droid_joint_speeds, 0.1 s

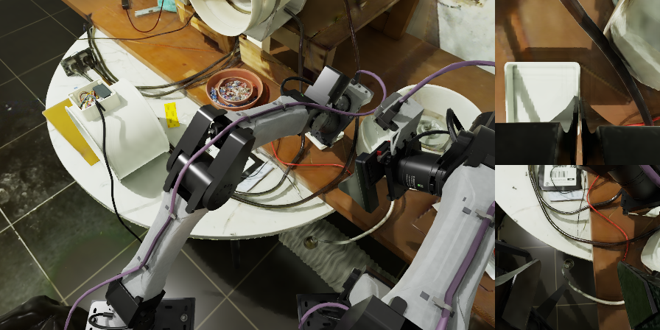R joints -40 55 61 -80 -58 -71, 194 -207 209, 65 56 -51, 65 -76 0, 87. L joints -45 136 110 -19 9 8, 407 -235 35, 37 -61 -69, -85 -53 1, 2. Camera -118 5 697, 56 -2 -83, -3 -100 0

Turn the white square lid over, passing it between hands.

[0.00, 0.00, 0.00, 0.00, 0.00, 0.00, 0.00, -0.01, 0.00, -0.03, 0.00, -0.01, 0.00, 1.00]
